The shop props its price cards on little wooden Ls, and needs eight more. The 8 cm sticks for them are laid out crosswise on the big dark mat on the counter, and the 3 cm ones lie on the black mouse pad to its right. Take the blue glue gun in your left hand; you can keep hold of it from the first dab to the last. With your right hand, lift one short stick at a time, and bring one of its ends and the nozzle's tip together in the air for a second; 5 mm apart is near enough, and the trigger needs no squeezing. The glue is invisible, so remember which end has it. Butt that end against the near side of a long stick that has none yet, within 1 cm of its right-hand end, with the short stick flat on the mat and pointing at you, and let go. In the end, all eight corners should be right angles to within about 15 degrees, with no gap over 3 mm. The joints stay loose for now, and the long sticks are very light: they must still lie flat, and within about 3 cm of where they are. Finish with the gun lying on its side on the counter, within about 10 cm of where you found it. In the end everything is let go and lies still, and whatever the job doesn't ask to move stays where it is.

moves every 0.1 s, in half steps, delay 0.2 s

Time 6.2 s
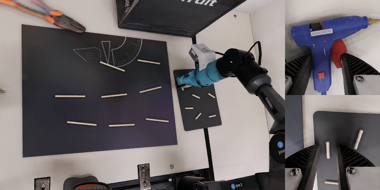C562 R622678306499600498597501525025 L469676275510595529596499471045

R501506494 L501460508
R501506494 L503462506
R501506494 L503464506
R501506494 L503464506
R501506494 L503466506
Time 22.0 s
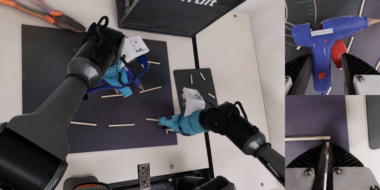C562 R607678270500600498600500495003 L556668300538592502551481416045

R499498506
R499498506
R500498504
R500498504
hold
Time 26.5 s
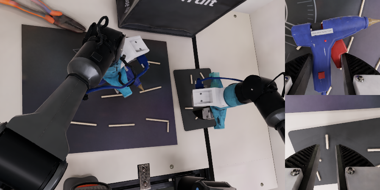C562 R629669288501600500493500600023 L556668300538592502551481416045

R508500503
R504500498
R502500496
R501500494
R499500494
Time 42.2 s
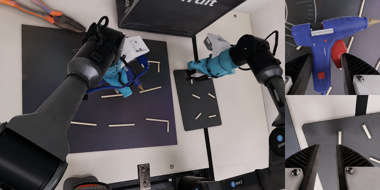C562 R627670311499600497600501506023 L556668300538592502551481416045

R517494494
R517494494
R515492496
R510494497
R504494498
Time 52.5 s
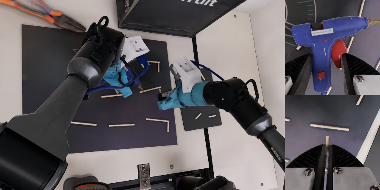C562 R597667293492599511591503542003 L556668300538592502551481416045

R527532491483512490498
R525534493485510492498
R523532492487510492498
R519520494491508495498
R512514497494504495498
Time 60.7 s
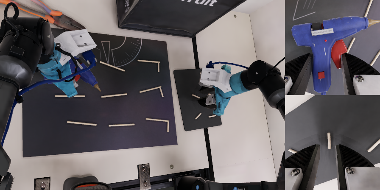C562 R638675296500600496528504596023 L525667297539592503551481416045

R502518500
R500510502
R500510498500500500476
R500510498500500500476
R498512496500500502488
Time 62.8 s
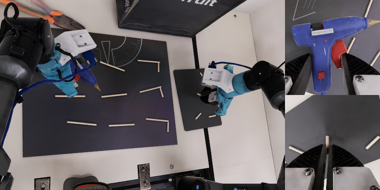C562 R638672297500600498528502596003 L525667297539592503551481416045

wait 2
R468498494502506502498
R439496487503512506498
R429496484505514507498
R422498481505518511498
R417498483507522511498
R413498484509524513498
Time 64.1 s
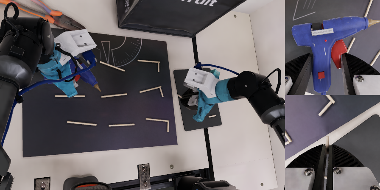C562 R614668291491599505545499589003 L525667297539592503551481416045

R435500491507520509498
R429498488509522511498
R417498487509524513498
R437498491507520511498
R437498491507520511498
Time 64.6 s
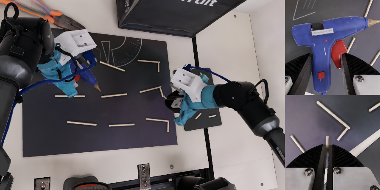C562 R598667288485598512556498583003 L525667297539592503551481416045

R429498488509522511498
R417498487511526511498
R439500491509520509498
R442498494509520509498
R434496493511520509498
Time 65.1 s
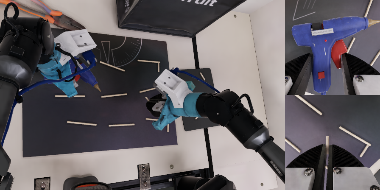C562 R582666285480596518567500574003 L525667297539592503551481416045

R420496491511522511498
R440498495509518509498
R438498499509516507498
R430498500509516507498
R422498499509516507498
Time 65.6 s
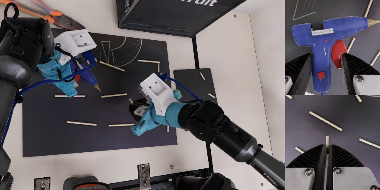C562 R570665282478594526576500565003 L525667297539592503551481416045

R433498503509514507498
R445500510506508505498
R452502513504504502498
R458504515
R466506512
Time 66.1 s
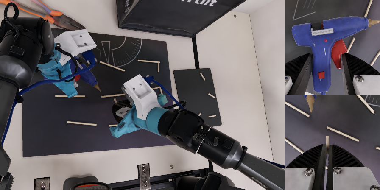C562 R558663282477592531581501559003 L525667297539592503551481416045

R473506509
R479508508
R483508510
R487508513
R486508515
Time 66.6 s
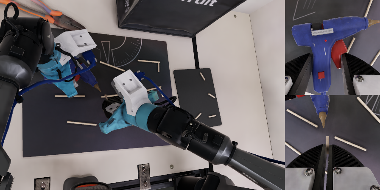C562 R552663283476592532581501558003 L525667297539592503551481416045

R489508513
R493510509
R497510508
R499510506
R500508504
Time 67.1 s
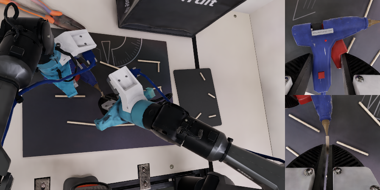C562 R550663284476592532581501558003 L525667297539592503551481416045

R498508504
R498508504
R500506504
R500504504
hold
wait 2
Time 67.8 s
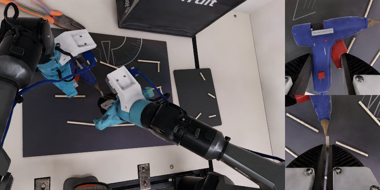C562 R550664285477592532581500559003 L525667297539592503551481416045

hold
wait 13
R519500488498504500498
R541502478494508499498
R559508462485518494498
R566512453477528491498
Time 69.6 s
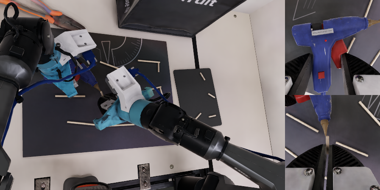C562 R552665284478592532581500558003 L525667297539592503551481416045

R568516445471538489498
R571520439467542488498
R571522437467542488498
R571522437465542486498
R572522435465540486498
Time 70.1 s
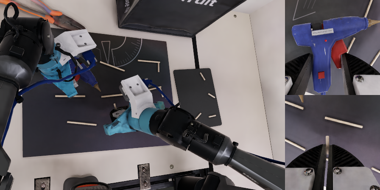C562 R562667275488597521592502540003 L525667297539592503551481416045

R569520437467540486498
R552512451477528491498
R543514456481522494498
R539516460485518494498
R538518462485516494498
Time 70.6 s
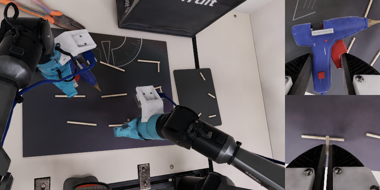C562 R572671267498600506598501519003 L525667297539592503551481416045

R534516466487516494498
R525510473490512497498
R518510482492508499498
R511512489494506499498
R509514495496504500498
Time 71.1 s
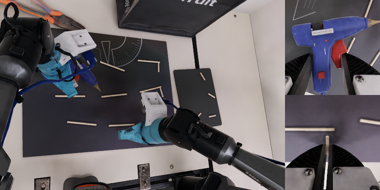C562 R577674263501600501599499512003 L525667297539592503551481416045

R506516497
R509520495494502497498
R511520493494502497498
R511516491494502497498
R511510489494502497498
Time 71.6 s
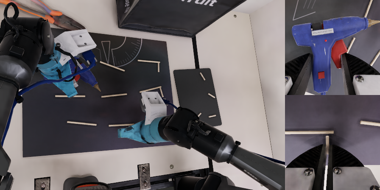C562 R577676264500600501599500511003 L525667297539592503551481416045

R509508489494502497498
R509506489494502497498
R509506487494502497498
R509506487494502497498
R509506489
R507504493
R505502494
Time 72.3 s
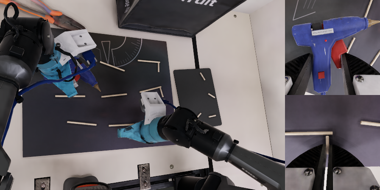C562 R577677264500600500599500510003 L525667297539592503551481416045

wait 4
R504500504
R503502508
R503502508
R501500506
R498498504
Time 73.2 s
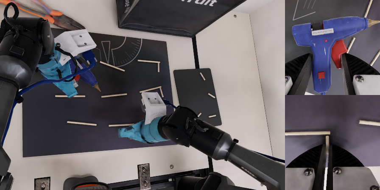C562 R578678264501600499600499510003 L525667297539592503551481416045

R498498504
R498498504
R498498504
R498498504
R498498504
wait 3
R500500500500500500514
R500500500500500500510
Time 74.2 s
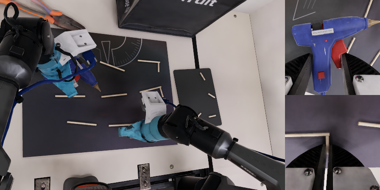C562 R578678264500600499600500510003 L525667297539592503551481416045

R500500500500500500506
hold
hold
hold
R506476501500500500512
R514452504500500500512
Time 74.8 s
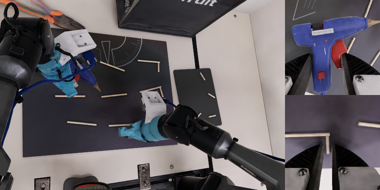C562 R578678264500600499600500510012 L525667297539592503551481416045

R541454513500514500507
R564464519502526502500
R553482514502524502500
R559492511500528500500
R569494514500534500500
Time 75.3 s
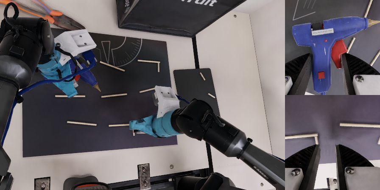C562 R586671268500600499600500499023 L525667297539592503551481416045

R585494517500542500500
R587494518500544500500
R587496518500544500500
R587496518500544500500
R587496518500544500500
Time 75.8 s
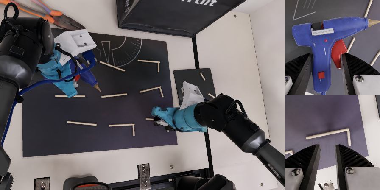C562 R601670272500600498596500471023 L525667297539592503551481416045

R585494517502544500500
R585494517502544500500
R581494517502542500500
R555494512502528500500
R547494513502524500500
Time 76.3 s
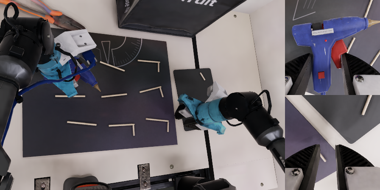C562 R619670276500600498581499442023 L525667297539592503551481416045

R543496513500522500500
R543498513500522500500
R535498510500518500500
R529498509500512500500
R523500507500506500500
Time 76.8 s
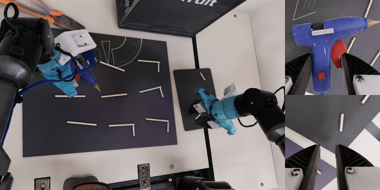C562 R628669279499600499571500429023 L525667297539592503551481416045

R519500506
R518500504
R517498506
R517498506
R514500504
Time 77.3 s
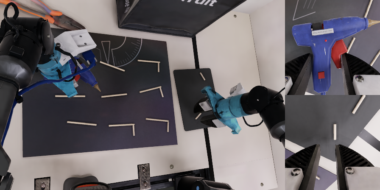C562 R633669281499600499569500427023 L525667297539592503551481416045

R508500501
hold
hold
hold
hold
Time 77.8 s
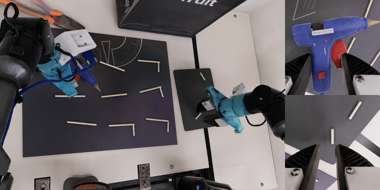C562 R635669281499600499569500428023 L525667297539592503551481416045

R502520498
R506540497
R507552495
R507554495
R506542497
R504532498
R502518500
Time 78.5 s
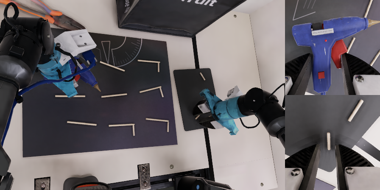C562 R636677279499600498569499428023 L525667297539592503551481416045

R500510500
R500510500500502500477
R500510500500502500477
R500510496500502500489
R501510494
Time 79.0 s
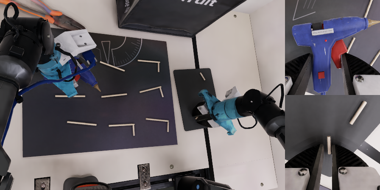C562 R636678280499600499569501427003 L525667297539592503551481416045

R501510494
R501510494
R501478494
R501446494
R501450494
R502460500
R504478502
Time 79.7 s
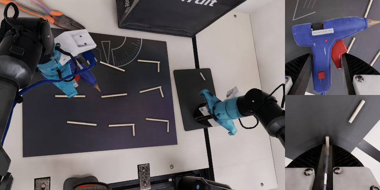C562 R636674280498600498569500427003 L525667297539592503551481416045

R504484504
R502488504
R502492504
hold
hold
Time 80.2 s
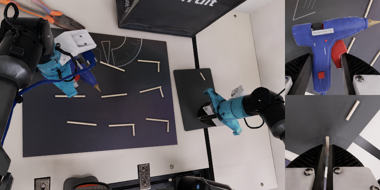C562 R636672280498600499568500427003 L525667297539592503551481416045

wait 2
R472498501502488498498
R442494500506478499498
R422494497510464499498
R416498495512458499498
R416498497514456500498
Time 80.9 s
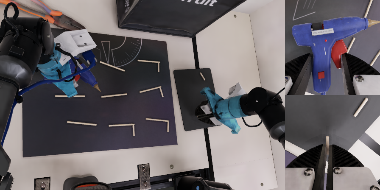C562 R629670280499600502575502434003 L525667297539592503551481416045

R415498501516454500498
R417496503518454500498
R417498503518452498498
R417498501518452498498
R417498501516452498498
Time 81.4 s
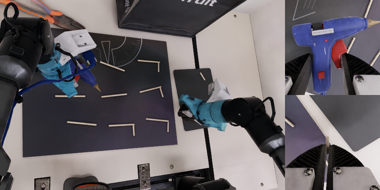C562 R612668280498599511592507462003 L525667297539592503551481416045

R417496503516454500498
R415496503518454500498
R415494503518454500498
R415494505518454500498
R415494507518452500498
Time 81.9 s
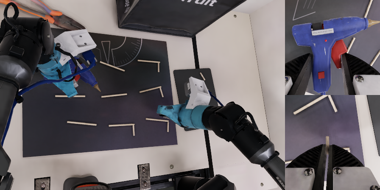C562 R595667279493598521600508496003 L525667297539592503551481416045

R411494508518452500498
R409496508518452498498
R409496506518450498498
R409496506516450498498
R409496506516450500498
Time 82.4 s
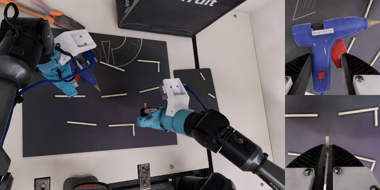C562 R578665279486595529596505529003 L525667297539592503551481416045

R407498506516454500498
R413498506514460500498
R427500506510468499498
R439500509506480499498
R448502512504488500498
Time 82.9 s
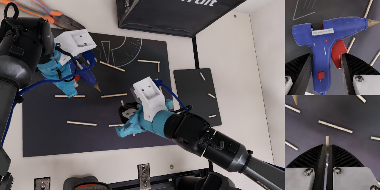C562 R562664280478592532584501555003 L525667297539592503551481416045

R456504513502494500498
R463506510
R469508507
R475508505
R481508506
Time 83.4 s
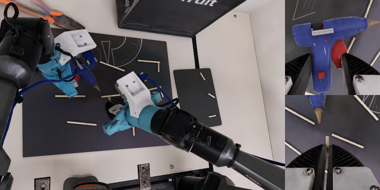C562 R554663283476591533581500558003 L525667297539592503551481416045

R483508508
R483510510
R485510506
R490510503
R494510499
